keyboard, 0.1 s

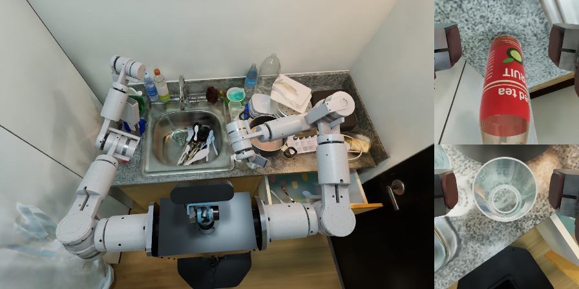R 196 1117 505, 23 89 39, 85 1 -53, 101. L -489 1108 602, -17 94 -30, 87 0 -50, 102. Camera 1571, 0 89 46, 100 0 0

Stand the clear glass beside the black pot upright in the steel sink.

R> f10 w1 x1 L> x1
